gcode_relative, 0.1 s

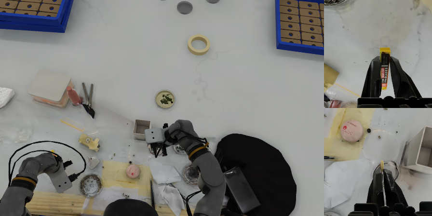R 320 -4 71, -15 50 -85, 96 27 -1, 2. L 206 328 38, 9 7 -99, -62 79 0, 13. Camera 39 -40 1030, 42 2 -91, 11 -99 2

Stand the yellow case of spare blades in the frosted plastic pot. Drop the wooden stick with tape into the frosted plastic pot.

T1 G91 G1 X3.1 Y3.4 Z4.8 A1.5 B0.3 C-1.8 S0.0
T2 G91 G1 X0.0 Y0.0 Z0.0 A0.0 B0.0 C0.0 S7.3
